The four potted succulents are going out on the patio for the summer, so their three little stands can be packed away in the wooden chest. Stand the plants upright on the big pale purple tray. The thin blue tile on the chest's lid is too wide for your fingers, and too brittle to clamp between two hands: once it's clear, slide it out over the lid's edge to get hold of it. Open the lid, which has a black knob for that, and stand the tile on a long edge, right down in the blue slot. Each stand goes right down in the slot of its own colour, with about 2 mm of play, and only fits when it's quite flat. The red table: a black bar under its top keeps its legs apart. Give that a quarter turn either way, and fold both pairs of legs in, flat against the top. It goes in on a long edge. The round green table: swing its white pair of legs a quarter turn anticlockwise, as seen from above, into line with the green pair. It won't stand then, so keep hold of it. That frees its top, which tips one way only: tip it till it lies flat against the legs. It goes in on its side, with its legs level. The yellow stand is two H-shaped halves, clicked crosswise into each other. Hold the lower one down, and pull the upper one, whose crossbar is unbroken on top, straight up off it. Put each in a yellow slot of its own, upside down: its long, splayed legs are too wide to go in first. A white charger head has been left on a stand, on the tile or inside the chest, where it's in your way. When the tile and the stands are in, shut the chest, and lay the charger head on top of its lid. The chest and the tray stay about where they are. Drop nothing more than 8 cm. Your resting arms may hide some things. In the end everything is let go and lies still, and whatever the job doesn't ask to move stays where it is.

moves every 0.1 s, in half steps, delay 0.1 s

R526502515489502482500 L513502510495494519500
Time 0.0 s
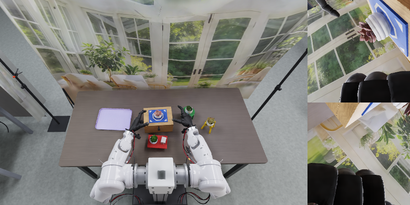C556 R534792419408503540461510409093e583777292 L479784405598490519483513598091e417776287

R553506530478504463500 L524502521490488536500
R583494546473506447492 L541490526490484550500
R596494556467506437492 L549492532487482560500
R593490556468506440494 L556486532487482560494
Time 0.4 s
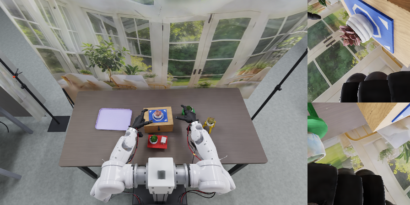C556 R546796425416537539460503409087e590773298 L483787410593522529467514593091e418776290

R580488553471504445500 L559484535487482560494
R561492542477504457500 L557486531489486554500
R550492533484504468500 L554486528491488548500
R527498518492502484500 L542494524490490540500
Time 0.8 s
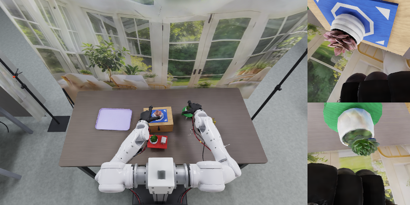C556 R561795434436570530457500410082e598765312 L491787417570561537450506586085e421775308

R510498507498500493500 L538494519493494532500
L522494511497498518500e530496533
L512496504e524508498
hold
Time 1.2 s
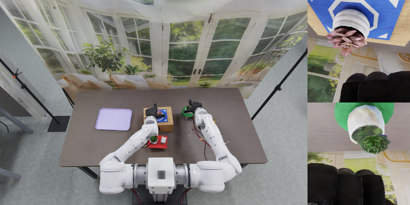C556 R563795435440574529457500410082e599763315 L497785420556574536446500584085e426772322

L497504500
hold
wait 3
R512524514 L495522516
R523546530 L492542534
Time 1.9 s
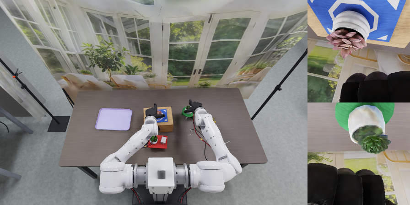C556 R563795436440575529457500410082e599763316 L497786421556574536446500584085e428773321

R517566523 L491564526e536522470
R507570510 L494570511e539526459
R499564502 L497566498
R497554498 L496550499
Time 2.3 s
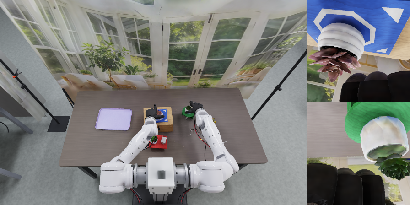C556 R567807440440575529457501410082e596764318 L496797425556574536446500584085e433776316

R497530498 L497524500
R497512498 L500508500
R496502499499500502460 L499500502503500500460
R496500499499500502460 L499498502503500500460
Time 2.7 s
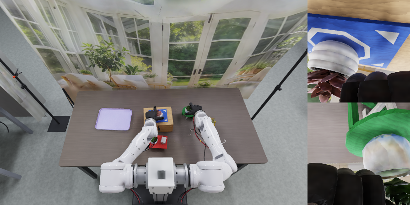C556 R567812440440575529457500410070e594766318 L496802425556574536446500584074e434777314

R496502499499500502483 L500500500500500500479
R497504498499500502488 L500504497497500500489
R498504496499500502488 L500504497500500500489
R500504497499500502488 L500504500500500500489
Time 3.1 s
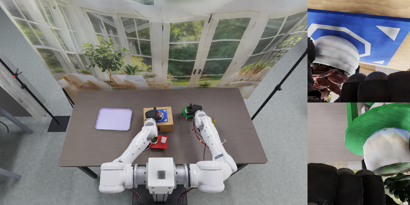C556 R567811440440574529457500410055e594766318 L495801425556574537446500584055e434777314

R498504499 L500504500
R498504499
R498476499 L500476500
R498450499 L500448500
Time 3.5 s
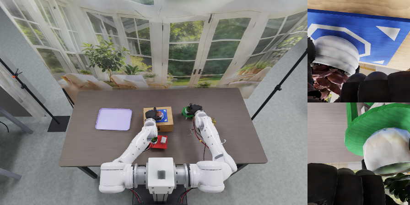C556 R566811439439574528457499410055e594765318 L495801425556574536446500584055e434777314

R502430504 L502430501e503498510
R506422509506500499490 L502422507507500500490e510498507
R506444509506500499490 L502450504
R506470509 L501474506
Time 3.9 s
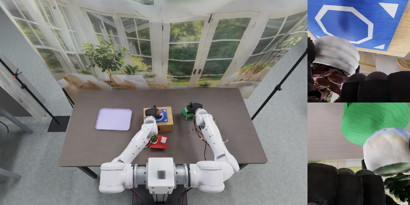C556 R566803438439575527457498410055e597764318 L495792424555575535446501584055e435776316

R504484508 L501486506
R504486508 L501488506
R504486508 L501488506
R504486508 L501488506
R504490505 L499490504
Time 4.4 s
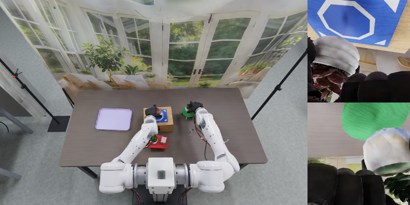C556 R566801439439575527457498410055e597763318 L496791424556575536445500584055e435776316

R503492502 L500492503
R502496501 L500496500
hold
hold
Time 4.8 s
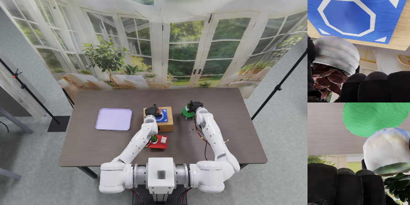C556 R566800439439574528457499410055e597763318 L495790425556574537445500584055e434776317

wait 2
R465494493 L464502508498494499490
R428488485500498500490 L428502515498486499490
R384484477499492502490 L387502527500478500490
R369484473499492502490 L370504529500476500490e481504475
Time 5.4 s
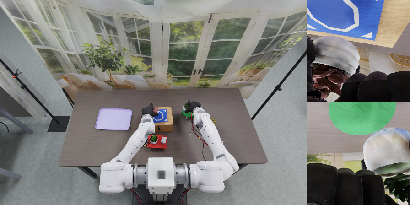C556 R558798438440575528457500410055e595764319 L486790427554574540440500580055e432776315

R363480471500492500490 L357502532500474500490e485504476
R363478471500492500490 L357502529498472499490
R365476472499492502490 L358504528498472499490
R364476474499492502490 L357506529500474500490
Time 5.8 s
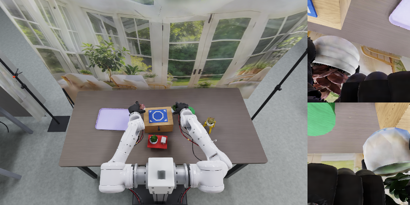C556 R534795432439575526460499408055e587768322 L460789433547574549427500569055e428776313

R364476474502492501490 L359510530500474500490
R365476472502492501490 L359512530500472500490e496496509
R394504477499492502490 L361528530500474500490e503498512
R424528485499494502490 L367544529498474499490
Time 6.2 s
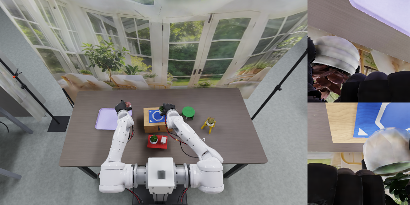C556 R509791427438575523464499407055e577770327 L432791439537573557416500554055e425775313

R466548492 L383576524497476498490
R486552492 L399594521498480499490
R498542496 L413616514497484498490
R498528496 L419622514497484498490
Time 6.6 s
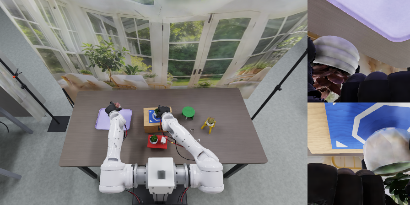C556 R503798426437575523465499406055e572771327 L409806444528573562409500541055e427774317

R497512498 L444610510497488498490
R497506498 L466596505497492498490
R497502498500500500526 L486576502
R497502498500500500526 L496564499
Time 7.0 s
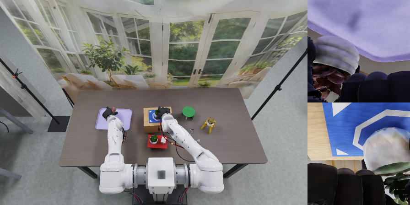C556 R503801426438575522465499406057e572772326 L399826446524573564406501535055e430772324

R498502499500500500517 L500542500
L500526500
L500510500
L502504501
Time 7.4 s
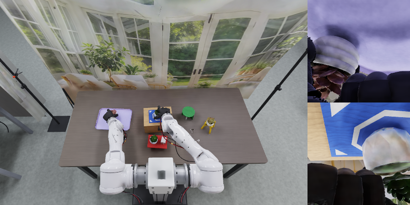C556 R503801426437575522465499406076e572772326 L399833446524573563406501534055e432770328

L503502500500500500530
L502500501500500500530
L501502498500500500519
hold
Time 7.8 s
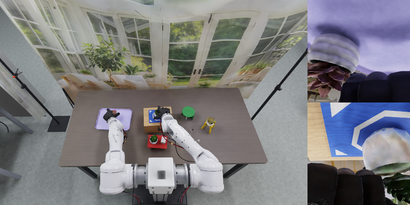C556 R503801426437575522465499406076e572772326 L399833446524573564406501534079e432770328

hold
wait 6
R500470500 L500470500
R500442500 L500440500
R510418503 L504418498
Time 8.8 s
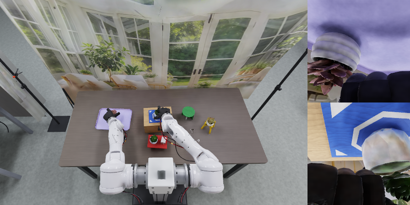C556 R502798425438575521465498406076e572772326 L399830446525573563406502534080e431771326

R523418503 L510416490502504501500
R572454495503504500500 L548436456502512501500
R614492489503508500500 L578454424500518503500
R640520481501510498500 L602470412499522502500
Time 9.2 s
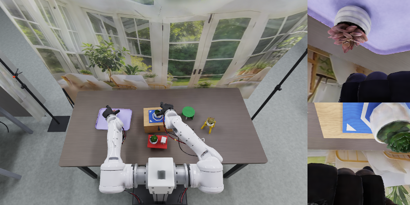C556 R511787425437575523464499407076e579769327 L405816441527573563408502538080e429775315

R638520477500510500500 L605466419500522503500
R638518477500510500500 L612462432502524501500
R639518480500510497500 L617464439500526500500
R639520480500510497500 L622460449499526502500
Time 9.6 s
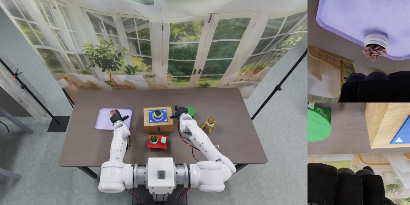C556 R537791421439574527458499409076e594767313 L427809426536573558415501552080e428779298

R637518479501508498500 L624460456500526503500
R638520477501510498500 L630458466502526501500
R641520477500510497500 L628460467500526500500
R641520477500510497500 L631456477500528500500
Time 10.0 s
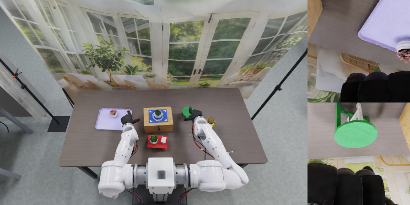C556 R563795417440574531453499412076e605762300 L451801417545574551425500566080e428779293

R643520478500510497500 L632456485500528500500
R631520480498510499500 L633454501500526500500
R623518481498510499500 L633454511500526500500
R609514483500508497500 L619458528502524501500
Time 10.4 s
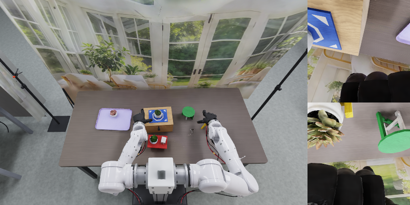C556 R589798413442574534448499415076e611756290 L476793415553574541438501578080e431780299

R598514484500506497500 L605464537502522501500
R557508491 L577474534502516501500
R522502497 L558480526502512501500
R502496501 L529494515499506502500
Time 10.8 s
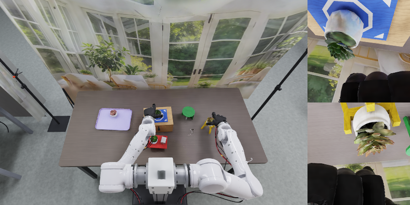C556 R604801410444575536445500416076e613753286 L495786421558574535449500586080e438779311

R500496500 L511498506
R500496500
R502496501
R499496502
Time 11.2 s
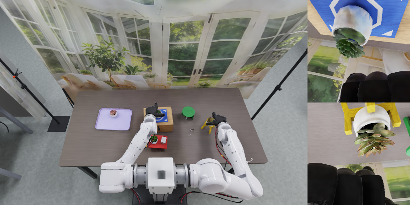C556 R604801410444575536445499416076e613753287 L498785423558574533450500587080e439778313

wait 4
R509518512 L493520512
R517536523 L486540525
R514558518 L485558519
R505566506 L491564508
R498560499 L497558500
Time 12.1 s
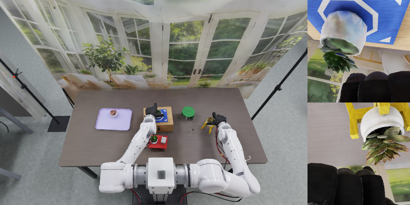C556 R606808414445575537445501416076e612755290 L496793426558574534451499587080e440778313

R498548499 L496548499
R498526499 L496524499
R498512499 L496510499
R498504499500500500463 L497500500500500500460
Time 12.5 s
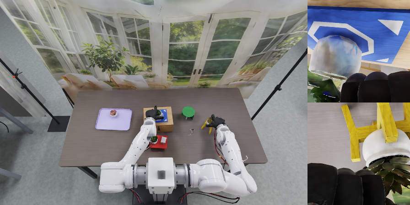C556 R606815413444575536445500416076e610758291 L496801426558574533451500587080e441779311

R498504499500500500463 L499498502500500500460
R498504499499500502485 L498498503500500500482
R498508496 L497500500500500500490
R500508497 L497502500500498500490
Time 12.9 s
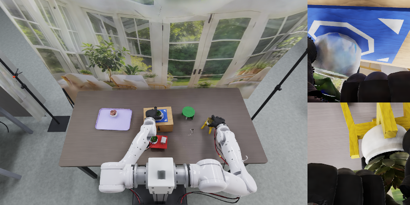C556 R606814414444574537445501416047e610758291 L496800426558574533451500587054e441779311

R500506497 L497500500500498500490
R498506496498500499506
R498506496
R498478496 L500474500
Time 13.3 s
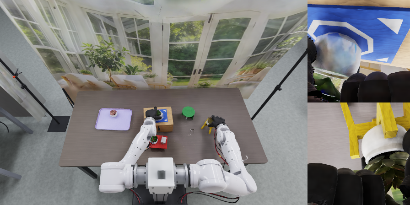C556 R606814414444574537445501416047e610758291 L496800426558574533450500587054e441779311

R498452496 L500446500
R500434503 L503428502
R503424510 L503430502
R502448507 L504458501
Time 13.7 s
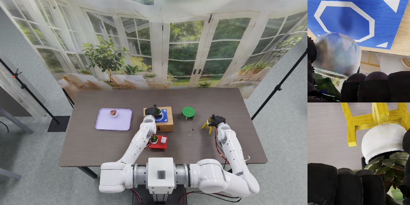C556 R606808413444575535445498416047e612755290 L496792426558575533450501586054e440778313

R502472507 L503482502
R501488506
R501488506
R501488506
R501488506
R501490506
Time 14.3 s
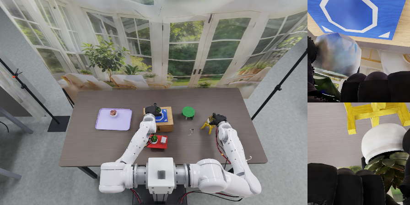C556 R606804413444575535445499416047e613754289 L496788426558574533450500587054e440778314

R502494504
R500496503
R500496503
hold
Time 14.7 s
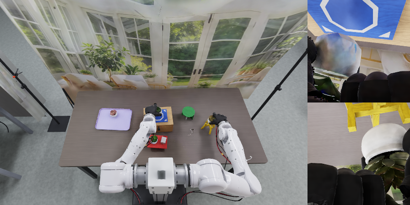C556 R606803413445575536445500416047e613754289 L496788426558574533450500587054e439778314

hold
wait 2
R451494505 L468500509
R404486510 L434502517500496500490
R361484514500494503500 L390500532503490500490
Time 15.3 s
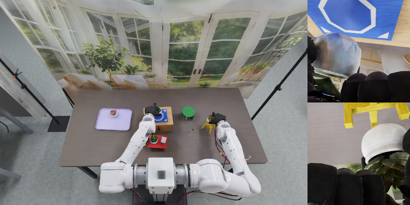C556 R602802414446576537444500417047e612755291 L493789427558575533450500587054e437777314

R352482516500494503500 L375500535503490500490
R348480517 L364498537503490500490
R345478518 L364498537503490500490
R345478518500494503500 L362504538502488501490
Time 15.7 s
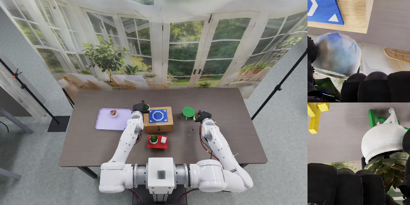C556 R575799417445576536445500416047e606761298 L470788433557573537446499584054e429776313

R345476518500494503500 L362508538500488500490
R347476519500494503500 L372530536501490498490
R344476517500494503500 L375546535503490500490
R345478518 L395584525500490500490
